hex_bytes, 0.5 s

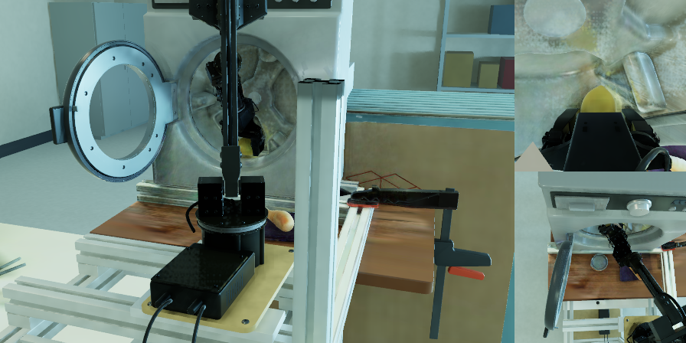R -24 266 1054, 21 88 42, 84 6 -55, 50. Camera 392, 0 29 96, 100 0 0

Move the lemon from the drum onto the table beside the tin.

8067F382D7E67E2802DA6
